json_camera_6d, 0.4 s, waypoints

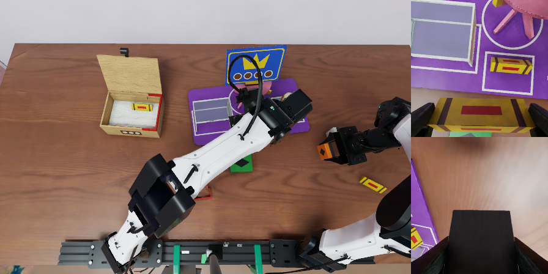R 367 42 736, -39 25 89, 21 96 -18, 44. L 117 -41 696, -11 -15 98, 98 -20 7, 71. Camera 793, 1 -35 -94
{"right": {"position": [0.367, 0.042, 0.736], "rotation": [0.896, -0.117, 0.427, 0.211, 0.961, -0.178], "gripper": 0.044}, "left": {"position": [0.117, -0.041, 0.696], "rotation": [-0.185, -0.968, -0.168, 0.977, -0.199, 0.074], "gripper": 0.071}}

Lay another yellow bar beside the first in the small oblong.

{"right": {"position": [0.345, 0.050, 0.746], "rotation": [0.865, 0.144, 0.481, 0.027, 0.943, -0.331], "gripper": 0.000}, "left": {"position": [0.165, -0.039, 0.739], "rotation": [-0.127, -0.977, -0.169, 0.989, -0.139, 0.059], "gripper": 0.030}}
